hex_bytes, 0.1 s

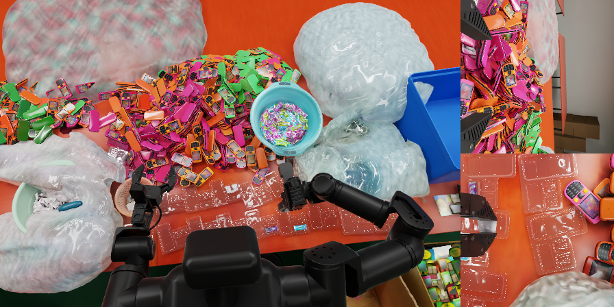R 213 1184 275, -1 100 0, 98 1 19, 20. L -301 1048 422, 5 26 96, 100 1 -5, 108. Camera 1261, -2 92 40, 100 2 0

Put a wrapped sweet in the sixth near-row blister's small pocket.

74E8968528067FE839FFF800800800800800800000
